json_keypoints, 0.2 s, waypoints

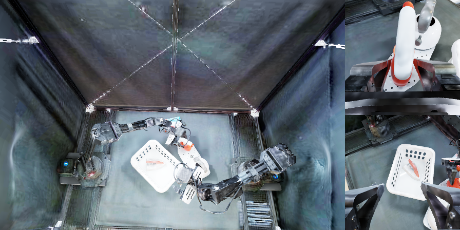R -93 -32 342, 33 62 -71, 88 -48 -1, 60. L 151 -79 118, -38 -69 -61, -88 48 0, 39. Camera -235 6 1261, 45 -1 -89, 3 -100 2
{"right": {"points": [-132.5, -106.9, 426.9, -128.0, -12.9, 342.3, -57.5, -51.4, 341.4]}, "left": {"points": [196.9, 4.1, 191.8, 125.5, -64.7, 118.1, 176.9, -92.9, 118.1]}}

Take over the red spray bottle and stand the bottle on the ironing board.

{"right": {"points": [-132.4, -104.0, 426.9, -126.3, -10.1, 342.1, -55.4, -50.3, 341.8]}, "left": {"points": [197.9, 2.2, 176.1, 143.5, -77.0, 103.6, 161.1, -86.6, 103.7]}}
